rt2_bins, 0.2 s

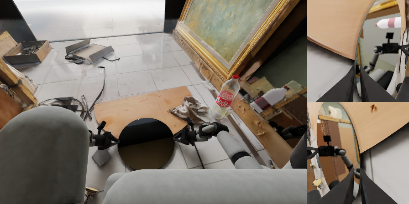R 458 -67 22, 23 74 -64, 3 -66 -75, 10. L 442 263 18, 29 -69 -66, 3 -69 73, 9. Base. Camera 64 61 731, 69 0 -72, 0 -100 0

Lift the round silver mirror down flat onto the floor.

0 129 127 129 129 128 128 194 127 128 128 128 128 128 242 128 128 128
